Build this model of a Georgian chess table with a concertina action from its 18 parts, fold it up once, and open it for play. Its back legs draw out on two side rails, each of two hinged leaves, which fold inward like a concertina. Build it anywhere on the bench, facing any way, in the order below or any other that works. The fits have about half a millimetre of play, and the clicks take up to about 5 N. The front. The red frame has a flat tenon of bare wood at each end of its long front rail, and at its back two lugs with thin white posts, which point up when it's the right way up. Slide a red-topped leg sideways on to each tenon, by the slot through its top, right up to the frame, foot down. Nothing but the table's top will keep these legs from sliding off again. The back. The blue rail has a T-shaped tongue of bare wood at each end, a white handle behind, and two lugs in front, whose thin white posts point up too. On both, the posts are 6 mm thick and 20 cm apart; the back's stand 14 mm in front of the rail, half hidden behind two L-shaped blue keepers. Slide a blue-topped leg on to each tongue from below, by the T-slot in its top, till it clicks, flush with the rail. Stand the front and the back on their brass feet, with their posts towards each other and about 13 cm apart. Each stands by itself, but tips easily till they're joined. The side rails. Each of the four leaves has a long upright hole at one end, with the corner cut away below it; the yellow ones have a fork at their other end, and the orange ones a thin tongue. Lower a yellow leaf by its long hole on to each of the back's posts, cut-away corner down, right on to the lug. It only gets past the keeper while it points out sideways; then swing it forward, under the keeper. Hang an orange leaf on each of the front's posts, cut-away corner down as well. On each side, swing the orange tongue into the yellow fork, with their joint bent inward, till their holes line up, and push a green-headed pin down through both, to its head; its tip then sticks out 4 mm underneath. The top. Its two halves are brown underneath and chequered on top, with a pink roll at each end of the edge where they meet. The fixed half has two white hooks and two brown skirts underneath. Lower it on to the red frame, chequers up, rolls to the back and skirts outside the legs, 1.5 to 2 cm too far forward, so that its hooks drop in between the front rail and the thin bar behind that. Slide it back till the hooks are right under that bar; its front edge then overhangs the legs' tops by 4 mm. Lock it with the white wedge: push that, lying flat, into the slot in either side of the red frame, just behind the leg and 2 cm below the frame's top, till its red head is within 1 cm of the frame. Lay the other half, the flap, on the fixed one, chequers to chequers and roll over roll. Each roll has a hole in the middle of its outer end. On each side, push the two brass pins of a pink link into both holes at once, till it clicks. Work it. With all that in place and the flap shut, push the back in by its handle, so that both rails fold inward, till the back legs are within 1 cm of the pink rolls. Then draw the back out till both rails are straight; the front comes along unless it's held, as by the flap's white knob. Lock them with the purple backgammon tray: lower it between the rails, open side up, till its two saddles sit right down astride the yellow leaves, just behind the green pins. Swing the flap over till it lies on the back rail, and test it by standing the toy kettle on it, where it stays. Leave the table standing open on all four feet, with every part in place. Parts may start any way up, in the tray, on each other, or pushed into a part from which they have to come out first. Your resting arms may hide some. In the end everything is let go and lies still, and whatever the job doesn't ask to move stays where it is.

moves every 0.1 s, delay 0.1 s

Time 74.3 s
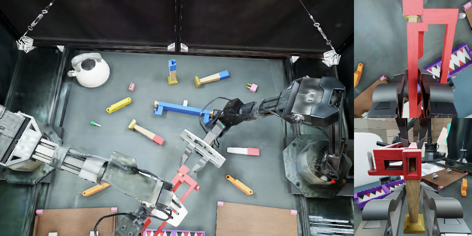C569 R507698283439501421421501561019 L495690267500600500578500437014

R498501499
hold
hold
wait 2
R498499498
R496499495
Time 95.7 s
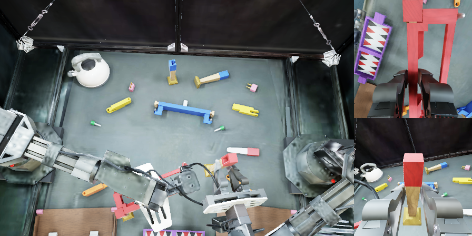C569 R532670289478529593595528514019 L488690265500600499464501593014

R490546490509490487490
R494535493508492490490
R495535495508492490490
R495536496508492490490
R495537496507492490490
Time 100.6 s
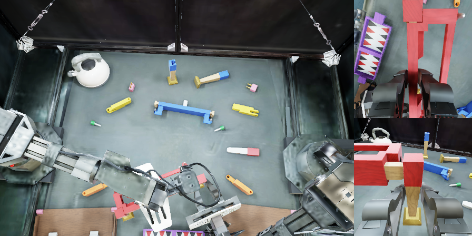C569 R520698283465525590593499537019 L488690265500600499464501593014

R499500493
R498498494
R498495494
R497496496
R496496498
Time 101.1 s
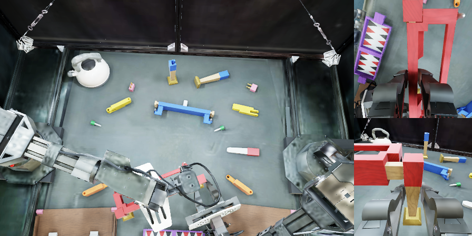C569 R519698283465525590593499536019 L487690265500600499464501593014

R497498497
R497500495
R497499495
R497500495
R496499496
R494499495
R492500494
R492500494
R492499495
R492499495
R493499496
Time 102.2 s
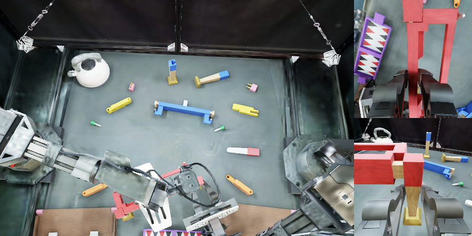C569 R518698281465526590593500537019 L487690265500600499463501593014

R495499497
R496499497
R496499497
R497499498
R498499498
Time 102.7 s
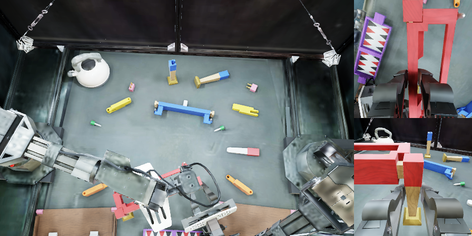C569 R517698281464526590593500537019 L487690265500600499463501593014

R498499498
R499499499
hold
hold
R497500498
R495500498
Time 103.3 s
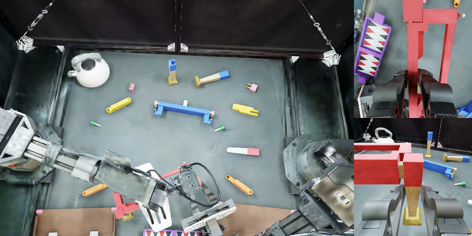C569 R516698281464526590593500537019 L487690265500600499463501593014

R493500497
R494501497
R496501499
R498501499
L502501501
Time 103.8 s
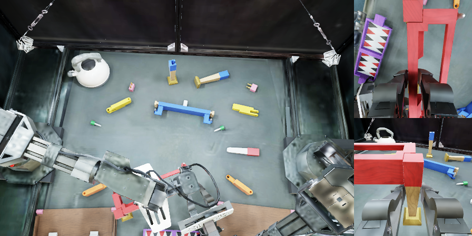C569 R514698280464526590593500537019 L487690265499600499464501593014

L502500501
R500500500 L502500501
R503500501500499500490 L501501502
R503500501
R502500501 L501500502
R501499501
R502500501
R502499501
R502500501
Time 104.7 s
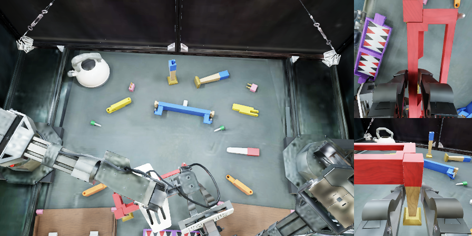C569 R515698280464526590593500537019 L487690265500600499464501593014

hold
hold
hold
hold
hold
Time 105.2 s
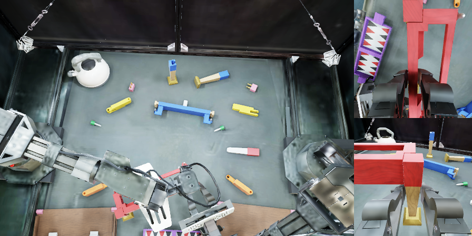C569 R515698280464526590593500537019 L487690265500600499463501593014

R500500500500500500514
R500500500500500500509
R500500500500500500507
R501500500 L499500498
L499500497
L499500497
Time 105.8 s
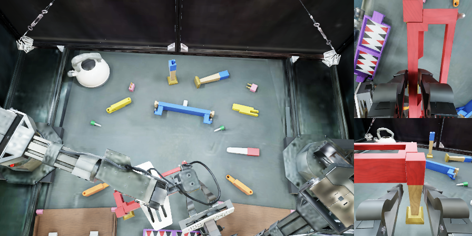C569 R515698280464526589593500538028 L488690266500600500463500593014

R504498491 L499500497
R508496482 L499500497
R513488472498500500500 L500499498
R514482467497499501500 L500500498
R513480469496500502500 L500500498
R512473481492500505500
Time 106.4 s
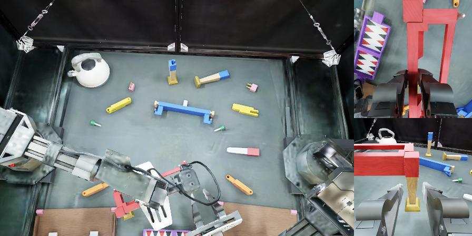C569 R519694272463527589593501538028 L487690266500600499463500593014

R511465492488500507500
R511460500487500507500
R513462504486500507500
R514463507486499508500
R513467507487499508500
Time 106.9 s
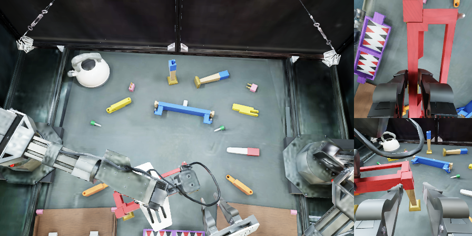C569 R525679269460537583591517537028 L487690266500600499463501593014

R515469509486499507500
R516469510485499507500
R515473510487499507500
R519479513486502506500 L500504503501506500490
R524484518484505504500 L501508507501513500490
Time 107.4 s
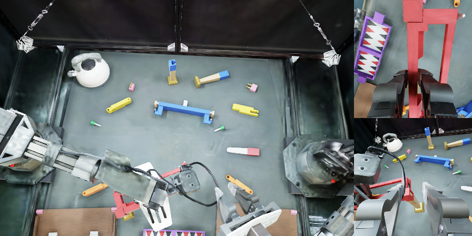C569 R532664274454549574588536532028 L488690266500600499464501593014

R518491514487505502500 L500507507500511500490
R519504513489509497500 L499511509500512501490
R522514514490514493500 L499513512501515502490
R526519515490518490500 L499516515501518502490
R526520513490519489500 L499517515501518502490
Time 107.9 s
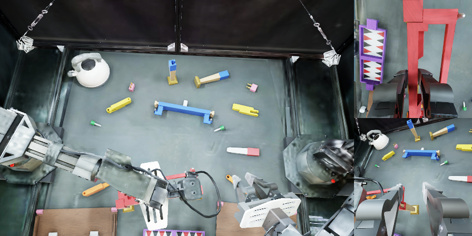C569 R542663280463563568591540513028 L488691267501600499487501599014

R517515508494513492500 L498515512501511502490
R516513505495512492500 L498515511501510502490
R516512503494511492500 L498516511500511502490
R517512503494512492500 L498516511500512502490
R509508502496508495500 L497514509501506502490
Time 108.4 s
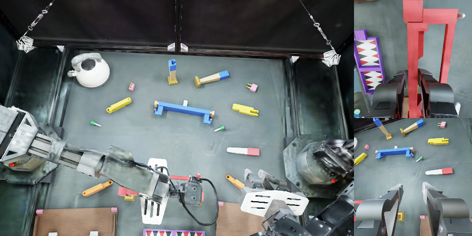C569 R552668283483574566595529491028 L489695271501600499509501600014

R503505501499504497500 L496515507501503502490
R499504500 L496516506501502502490
R499503499 L497516506500502502490
R498503500 L497515505
R498503500 L497516505
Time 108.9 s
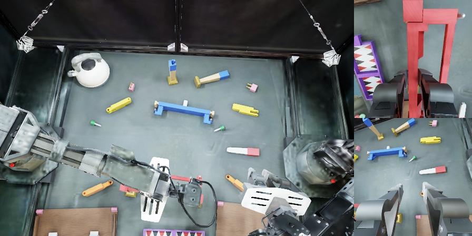C569 R554669283488575565595527487028 L489699272501600499515501599014

R498503499 L496513504
R498502499 L496513504
L496514504
L496513504
L496510503
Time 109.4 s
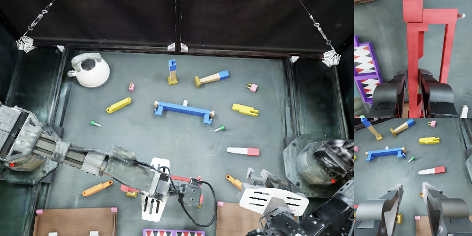C569 R553670283490575565596525486028 L489702272501600499515501599014

L496508504
L497507504
L496507504
L497505503
L498504503
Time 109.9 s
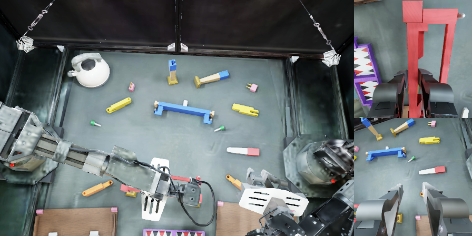C569 R553669283490575565596526486028 L489703272500600499515501599014

L499502502
L499502501
L499502502
L499502502
L499502502
L499501501
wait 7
L499501501501500500523
L500501501501500500523
L500501501500500500518
L501498498
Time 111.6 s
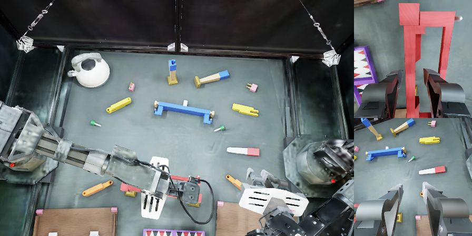C569 R553669283490575565596526486028 L488704274499600500515500599034

L502498497
L501498497
L501498498
L501489498
L501479498
L509468509499499498500
L515461520499498497500
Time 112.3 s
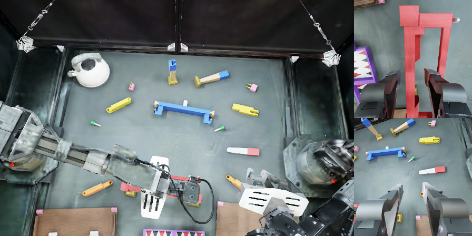C569 R553669283490575565596526486028 L488702274498600500515500599035

L519469533498495495509
L520480540498494494509
L520488541498494495505
L516490528499496495500
L514493528499497496500
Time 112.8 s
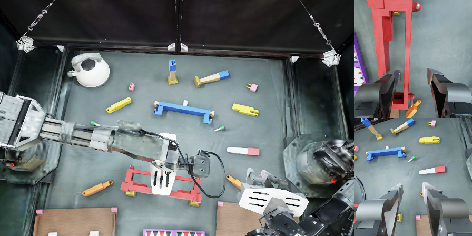C569 R553669283490575565596526486028 L495694288502600498508502600043

L514496531499497496500
L515498536499496496500
L512498531500496497500
L510497526500497497500
L508497521500497497500
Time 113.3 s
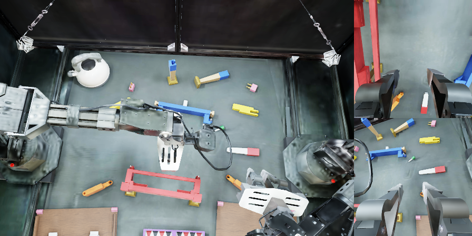C569 R553669283490575565596526486028 L500694301506600497503503600043

L507497519500498497500
L507498519500498497500
L506497516500498497500
L506497512
L505497510
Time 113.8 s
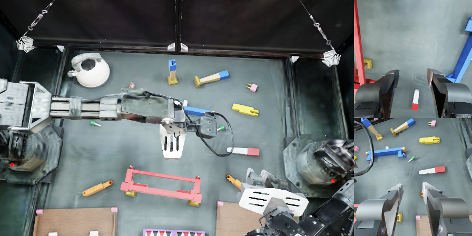C569 R553669283490575565596526486028 L502694308508600497501503600043

L505498510
L505497510500499498500
L505497510
L504497507
L504498504
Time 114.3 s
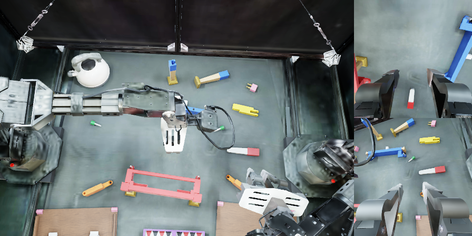C569 R553669283490575565596526486028 L503694311509600497500503600043

L503497501
L503497501
L503497501
L503497501
L503498501
L502499501
hold
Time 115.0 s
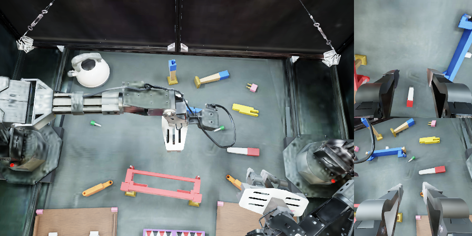C569 R553669283490575565596526486028 L503693312510599497500503600043

hold
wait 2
L502500514500498499500
L503501529500496498500
L504500541500495497500
L502499545500495497500
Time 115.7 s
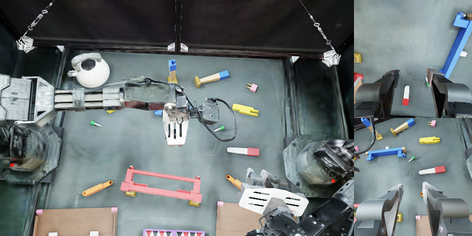C569 R553669283490575565596526486028 L504693318512599497498503600043

L502498543500495497500
L501499541500495497500
L500500541501496496500
L499499540501496496500
L497499540501496497500
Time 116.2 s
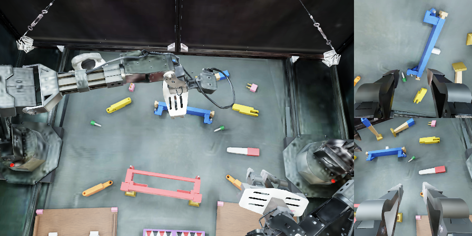C569 R553669283490575565596526486028 L505693337516599499491503600043

L496499541501495497500
L495499541501495497500
L493499541501496497500
L492498540502496497500
L492498540502496497500
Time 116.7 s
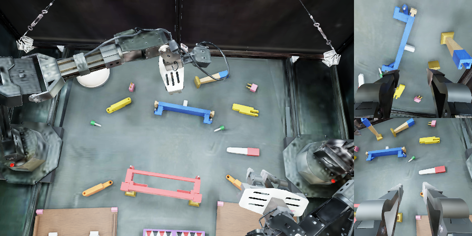C569 R553669283490575565596526486028 L503693355520598501484502599043

L491500539502496497500
L490501540502496497500
L489502538502495497500
L494501524501497498500
L499508515
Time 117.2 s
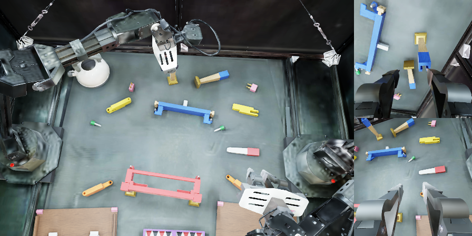C569 R553669283490575565596526486028 L499694372524597505478500597043

L502514509501500499500
L504517508
L502514506500499499500
L500515504
L500513500
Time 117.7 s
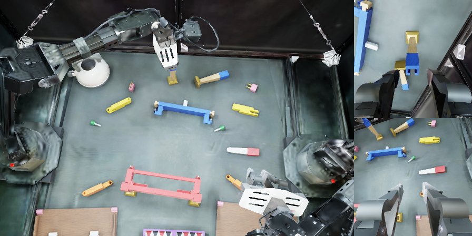C569 R553669283490575565596526486028 L500699377526596507476500597043

L500513499
L500511497
L500510497
L500511497
L500512496
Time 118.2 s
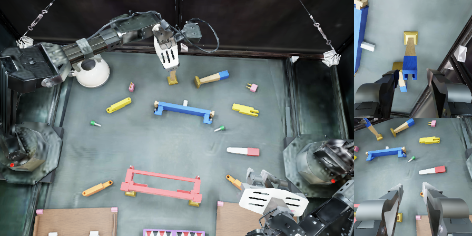C569 R553669283490575565596526486028 L501702378526596507476500597043

L500510496
L499506497
L499504496
L499504496500501501460
L499504495499501501460
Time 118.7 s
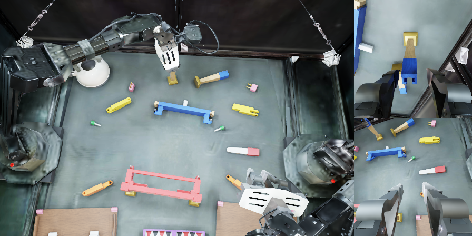C569 R553669283490575565596526486028 L501704378526596507476500597037

L499502497500501501470
L499501498500500501479
L499501498500500501479
L499501497500500501479
L499501498
L499501499
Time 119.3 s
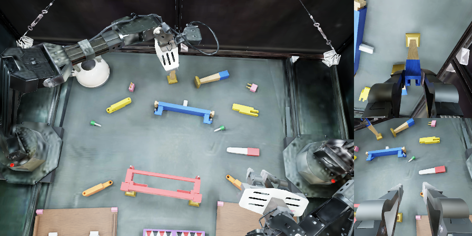C569 R553669283490575565596526486028 L501705378526596507476500597022

hold
hold
L500493499
L500484499
L503475491496502498490
L509466485494503494490
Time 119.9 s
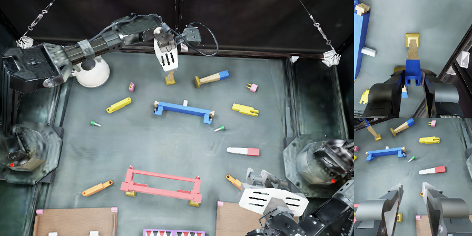C569 R553669283490575565596526486028 L500704376522597505476501597022

L516464475490505490490
L518463469488506487490
L516467479492504488490
L515468477491504488490
L514469473489505487490
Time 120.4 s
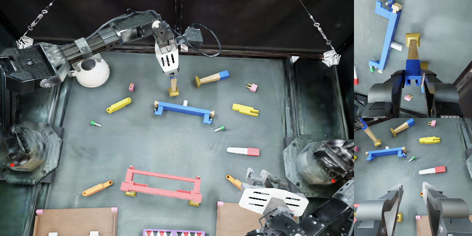C569 R553669283490575565596526486028 L503698365529595487482519597022

L512472479492504489490
L510472481493503490490
L510473481493503490490
L510471480493504489490
L508476485495503491490
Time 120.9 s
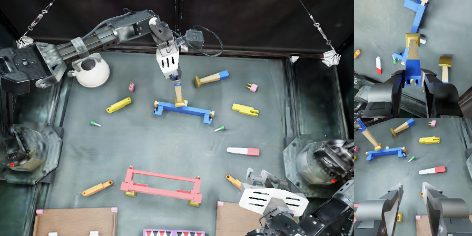C569 R553669283490575565596526486028 L506692356537589471490534593022

L509472481493504489490
L511467475490505487490
L509471481492503490490
L506477491497501493490
L504483497500500495490
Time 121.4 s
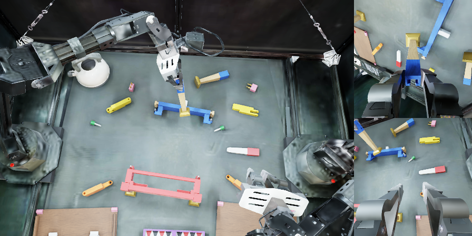C569 R553669283490575565596526486028 L508687347542581459498546589022

L504485499501500495490
L504485500501500495490
L504485500501500495490
L503488500501501496490
L502492501
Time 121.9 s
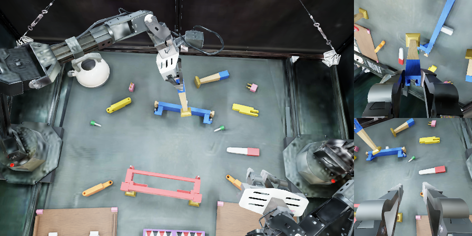C569 R553669283490575565596526486028 L508684347544579458499547589022

L502495501
L501496501
L501496501
L501497501
L501499501
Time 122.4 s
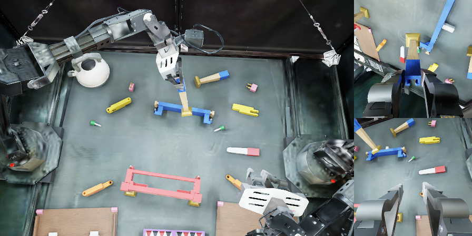C569 R553669283490575565596526486028 L509683347545579458501546589022

hold
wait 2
L491502491504498502490
L481503481508496504490
L471508473510495505490
L467512469510496505490
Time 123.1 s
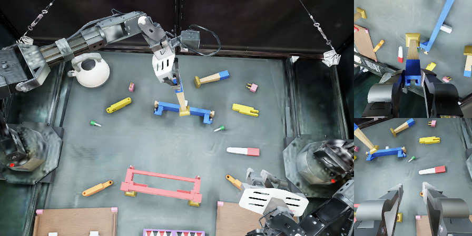C569 R553669283490575565596526486028 L505682344546582465498540592022

L470514476508497505490
L468518480509499505490
L465522483510500505490
L466523483509500505490
L467528487511505508490
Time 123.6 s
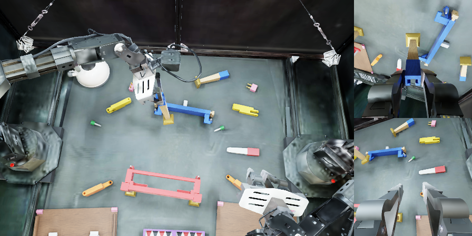C569 R553669283489575565596526486028 L493684335545587480495525597022

L468533492512508510490
L476529495509507509490
L480527498509508509490
L480527500509509509490
L482526500508509509490
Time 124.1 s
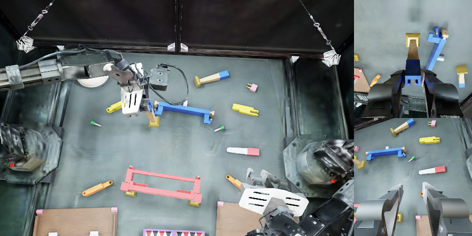C569 R553669283489575565596526486028 L483691333537592490504510599022

L484524500507507508490
L486523500505506507490
L487522500504505507490
L489519500503504506490
L492519499502502505490
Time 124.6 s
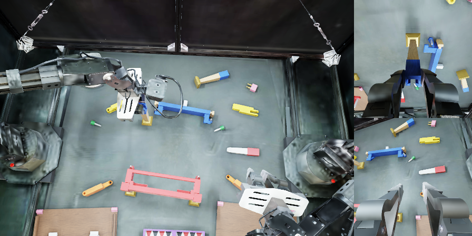C569 R553669283489575565596526486028 L479696333531595495513501599022

L493520499501501504490
L494520499500501504490
L494520499500501504490
L494519498499501505490
L494518499499500505490
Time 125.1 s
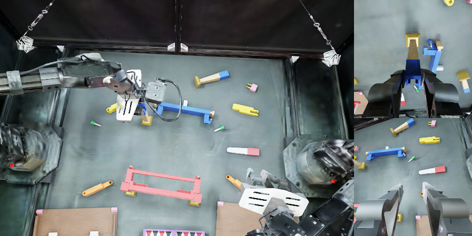C569 R553669283489575565596526486028 L479698333532595497514499599022

L494518498499500505490
L494517498499500505490
L493517499499500505490
L494517498499500505490
L495513499499500504490
L497508499
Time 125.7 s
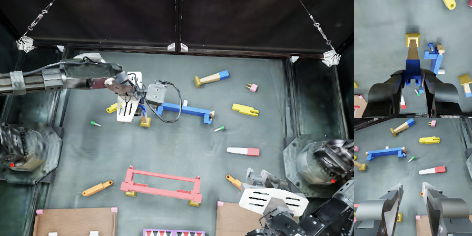C569 R553669283489575565596526486028 L478701333529596496514500599022

L498504499
L499502499
L499501500
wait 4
L501502501
L501505501
L500506500
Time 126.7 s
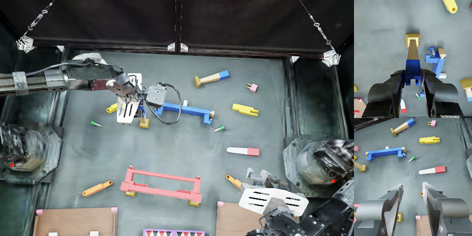C569 R553669283489575565596526486028 L477702333527596496515500599022

L499507500
L500507500
L501506500
L500504500
L500503500
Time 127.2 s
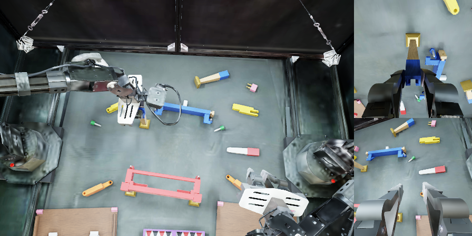C569 R553669283489575565596526486028 L477705333528596496514500599022

L499503500
L499503500
L499503500
L499503500
L499503500
L499502500
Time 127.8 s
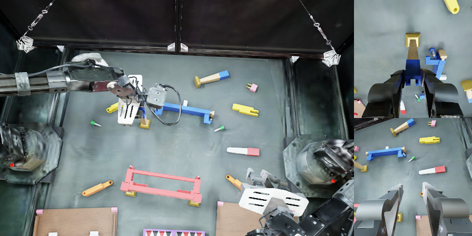C569 R553669283489575565596526486028 L477705333528596496514500599022

L499503500
L499503500
L499503500
L499502500
R494511508496504495516 L499502500500500501523
R488521516491507490516 L499503500500500501523
R489518515492507492510 L499502500500500501519
R488519516491508494500 L499492501
R486523516489508493500 L498487501
